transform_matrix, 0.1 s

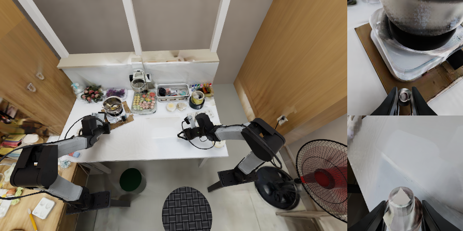R 275 -126 59, 24 78 -57, 44 -62 -65, 39. L 426 330 59, 76 -13 -64, -18 -98 0, 16. Camera -90 -23 861, 54 -8 -84, -15 -99 0
right matrix: 0.863 0.443 0.243 0.275 0.096 -0.616 0.782 -0.126 0.496 -0.652 -0.574 0.059; gripper: 0.039
left matrix: 0.627 -0.177 0.759 0.426 -0.115 -0.984 -0.134 0.330 0.771 -0.004 -0.637 0.059; gripper: 0.016

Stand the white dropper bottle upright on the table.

right matrix: 0.636 0.761 0.126 0.269 0.272 -0.374 0.887 -0.084 0.722 -0.530 -0.445 0.062; gripper: 0.035
left matrix: 0.626 -0.176 0.760 0.426 -0.115 -0.984 -0.134 0.330 0.771 -0.004 -0.637 0.059; gripper: 0.012
